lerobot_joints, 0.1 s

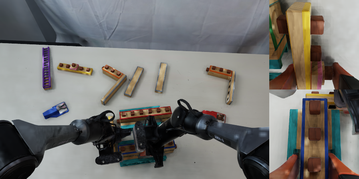R joints 34 105 -51 48 39 -104, 225 -25 57, -8 48 -87, 99 17 0, 31. L joints -36 110 -51 20 30 110, 267 99 19, 26 4 -97, -17 99 -1, 42. Camera -7 -9 758, 55 3 -83, 5 -100 0
{"right_j1.pos": 34.5, "right_j2.pos": 105.5, "right_j3.pos": -50.8, "right_j4.pos": 48.4, "right_j5.pos": 38.9, "right_j6.pos": -104.1, "right_grip.pos": 31, "left_j1.pos": -36.3, "left_j2.pos": 109.6, "left_j3.pos": -51.1, "left_j4.pos": 19.8, "left_j5.pos": 29.7, "left_j6.pos": 109.6, "left_grip.pos": 42}

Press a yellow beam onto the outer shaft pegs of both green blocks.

{"right_j1.pos": 35.4, "right_j2.pos": 105.9, "right_j3.pos": -51.6, "right_j4.pos": 48.5, "right_j5.pos": 38.9, "right_j6.pos": -102.8, "right_grip.pos": 0, "left_j1.pos": -36.3, "left_j2.pos": 109.6, "left_j3.pos": -51.1, "left_j4.pos": 19.8, "left_j5.pos": 29.7, "left_j6.pos": 109.5, "left_grip.pos": 0}
